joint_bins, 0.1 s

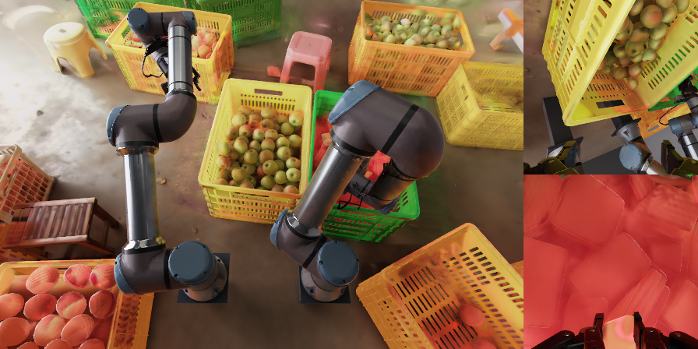R joints 51 -62 139 -181 -95 21, 415 -394 222, 13 -22 -97, 86 50 0, 32. L joints 97 -25 15 -24 -118 -167, 627 286 498, -67 -55 -49, 36 -82 44, 87. Camera -187 24 1305, 51 -1 -86, 0 -100 2

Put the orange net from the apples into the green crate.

128 124 128 131 128 128 142 128 128 128 128 128 128 255
